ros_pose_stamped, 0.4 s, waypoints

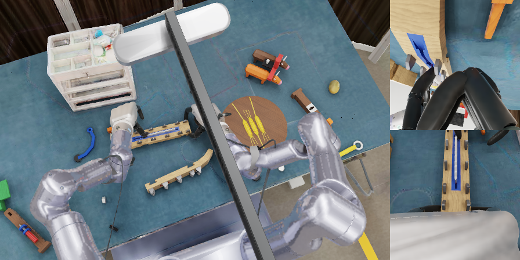R 432 -88 13, 5 70 -71, 100 -6 0, 44, tips -15 94 119, -32 126 144, -31 74 86, -43 74 67, -58 71 57. L 479 46 37, -20 -64 -74, 98 -8 -19, 54, tips 24 89 127, 45 129 145, 34 77 77, 47 83 63, 62 81 51. Camera -24 59 1262, 33 -12 -94, -35 -94 0
right_pose: {position: {x: 0.4321, y: -0.0880, z: 0.0133}, orientation: {x: -0.674, y: -0.635, z: -0.277, w: 0.258}}
right_gripper: {position: 0.0440}
right_thumb: {thumb_x: -0.0153, thumb_y: 0.0937, thumb_z: 0.1192}
right_index: {index_x: -0.0321, index_y: 0.1256, index_z: 0.1436}
right_middle: {middle_x: -0.0312, middle_y: 0.0741, middle_z: 0.0861}
right_ring: {ring_x: -0.0426, ring_y: 0.0742, ring_z: 0.0671}
right_little: {little_x: -0.0584, little_y: 0.0712, little_z: 0.0571}
left_pose: {position: {x: 0.4791, y: 0.0460, z: 0.0365}, orientation: {x: 0.665, y: 0.656, z: -0.316, w: 0.169}}
left_gripper: {position: 0.0538}
left_thumb: {thumb_x: 0.0238, thumb_y: 0.0886, thumb_z: 0.1269}
left_index: {index_x: 0.0447, index_y: 0.1292, index_z: 0.1447}
left_middle: {middle_x: 0.0337, middle_y: 0.0769, middle_z: 0.0770}
left_ring: {ring_x: 0.0467, ring_y: 0.0835, ring_z: 0.0626}
left_little: {little_x: 0.0616, little_y: 0.0807, little_z: 0.0513}

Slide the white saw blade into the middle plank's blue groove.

right_pose: {position: {x: 0.4334, y: -0.0904, z: 0.0133}, orientation: {x: -0.674, y: -0.634, z: -0.279, w: 0.258}}
right_gripper: {position: 0.0000}
right_thumb: {thumb_x: -0.0155, thumb_y: 0.0931, thumb_z: 0.1203}
right_middle: {middle_x: -0.0312, middle_y: 0.0741, middle_z: 0.0860}
left_pose: {position: {x: 0.4791, y: 0.0503, z: 0.0354}, orientation: {x: 0.665, y: 0.654, z: -0.321, w: 0.166}}
left_gripper: {position: 0.0590}
left_thumb: {thumb_x: 0.0234, thumb_y: 0.0894, thumb_z: 0.1260}
left_index: {index_x: 0.0447, index_y: 0.1286, index_z: 0.1446}
